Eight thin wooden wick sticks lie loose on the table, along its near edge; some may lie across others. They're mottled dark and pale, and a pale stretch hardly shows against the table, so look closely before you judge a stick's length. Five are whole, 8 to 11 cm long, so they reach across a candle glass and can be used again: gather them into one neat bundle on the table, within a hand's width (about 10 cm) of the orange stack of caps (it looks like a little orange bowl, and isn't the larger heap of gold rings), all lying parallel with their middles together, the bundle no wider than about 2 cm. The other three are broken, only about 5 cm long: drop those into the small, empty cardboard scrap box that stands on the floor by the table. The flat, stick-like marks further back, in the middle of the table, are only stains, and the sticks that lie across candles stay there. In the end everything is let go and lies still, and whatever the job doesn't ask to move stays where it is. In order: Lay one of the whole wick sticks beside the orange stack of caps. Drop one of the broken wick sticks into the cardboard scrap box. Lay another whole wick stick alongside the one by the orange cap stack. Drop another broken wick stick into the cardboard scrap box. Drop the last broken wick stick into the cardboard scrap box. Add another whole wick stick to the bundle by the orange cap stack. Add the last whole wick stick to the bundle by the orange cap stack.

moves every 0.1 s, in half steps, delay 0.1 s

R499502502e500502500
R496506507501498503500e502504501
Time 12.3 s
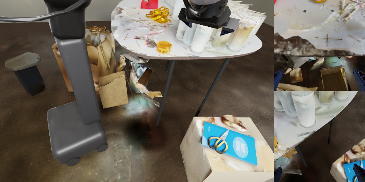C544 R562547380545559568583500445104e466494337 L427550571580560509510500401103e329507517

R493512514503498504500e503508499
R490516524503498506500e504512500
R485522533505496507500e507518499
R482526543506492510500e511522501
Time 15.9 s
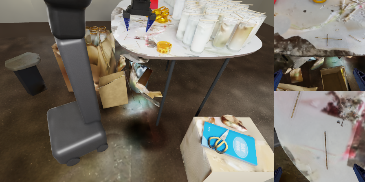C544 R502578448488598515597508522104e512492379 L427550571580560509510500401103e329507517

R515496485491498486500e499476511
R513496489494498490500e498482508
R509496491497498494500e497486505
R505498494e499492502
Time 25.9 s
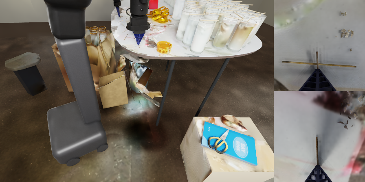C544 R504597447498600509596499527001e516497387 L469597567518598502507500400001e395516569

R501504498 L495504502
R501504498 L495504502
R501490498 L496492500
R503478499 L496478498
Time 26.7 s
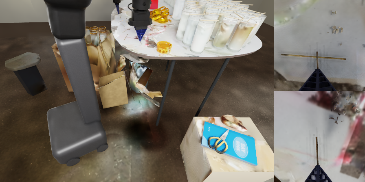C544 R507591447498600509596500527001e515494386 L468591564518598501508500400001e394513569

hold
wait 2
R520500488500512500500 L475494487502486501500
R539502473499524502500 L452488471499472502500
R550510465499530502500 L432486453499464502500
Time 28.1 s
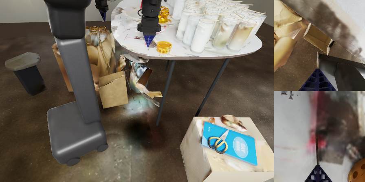C544 R518596440500600509600500507001e513495380 L441602546511599512571500430001e381508568

R499504497 L495512497
hold
hold
hold
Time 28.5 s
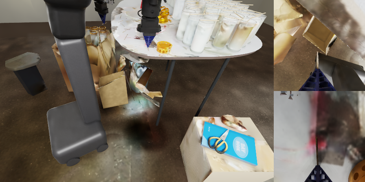C544 R518597440499600509600500507001e513496380 L440605546510599512574501433001e381512567

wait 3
R500500500500500500514 L500500500500500500515
R500500500500500500509 L500500500500500500515
R500500500500500500506 L500500500500500500511
hold
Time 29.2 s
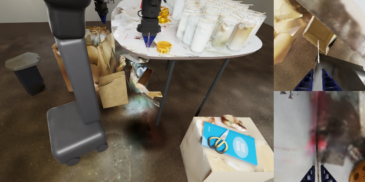C544 R518597440499600509600500506011e513495380 L440605546510599512574501433014e381511568

R492468507 L510462498500498500500
R486438513500502500500 L519426499500494500500
R459438549501510498500 L562410498502492496500
R431458572501516498500 L590414491501492498500
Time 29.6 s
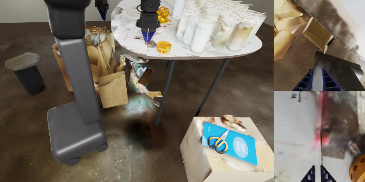C544 R515590442500600508600500503010e513493382 L442596545509599512577501436015e384509568

R410480586502514501505 L620452486499492497500
R412492587500516500505 L629490486502490496500
R415504585500514500500 L605512485500490500500
R420508580501514498500 L587514489500492500500e585514483
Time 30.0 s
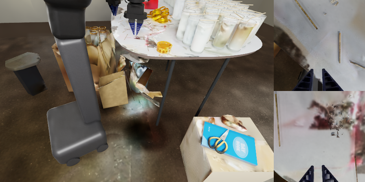C544 R498587459500600508599501490014e516493399 L465588542509599513581500441015e403519568

R437514564501512498500e492498597 L547508495e547490493
R449516555501508498500e488498584 L516502499
R476512528
R493502510
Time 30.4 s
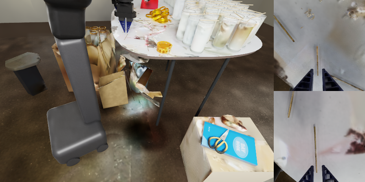C544 R485590471501600509598500482014e516494417 L473590541509599513582500443015e413520566

hold
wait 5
R501510503 L499510502
R502522505 L501520503
R501528503 L498526504
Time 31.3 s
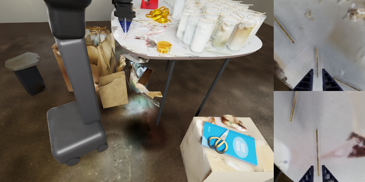C544 R485591472502600509598499482014e515495419 L473591541509599513582500443015e413520566

R499526502 L500528500499504502500
R497522501 L498522499e500496500
R498516499 L499516497e501490503
R498512499 L499508502
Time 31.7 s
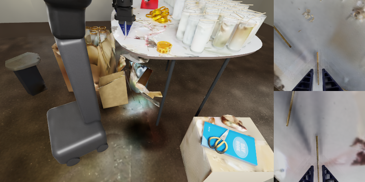C544 R486595472502600509598499481014e516498420 L473596541509599513582500442015e413521566

R498510499 L500508500
R498510499 L500506500
R498508499 L498508499
R497506501 L499506497
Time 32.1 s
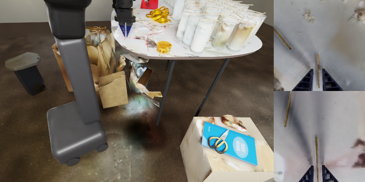C544 R486597472502600509598499481014e516498420 L473597542509599513582501442015e413520566

hold
hold
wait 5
R498502499499498502486 L499504497500500500486
R498502499499498502486 L499504497500500500486
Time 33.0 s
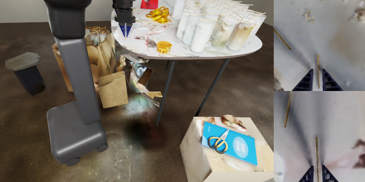C544 R486597472502600509598500482010e516499420 L473597542509599513582500442010e413520566

R498502499500500500495 L496504498500500500495
L496504498
L496504498
L496504498
